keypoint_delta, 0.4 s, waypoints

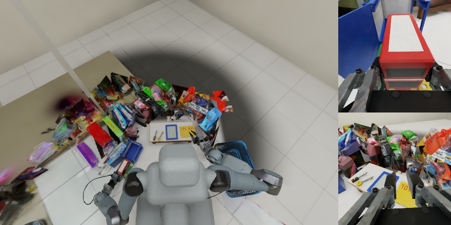R 173 1282 495, -49 37 79, 85 0 53, 20. L -432 1560 241, 36 42 83, 92 1 -40, 50. Camera 1647, 0 88 47, 100 1 0

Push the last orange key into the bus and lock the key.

R500500500496500498504500502 L505502510462497519537498485
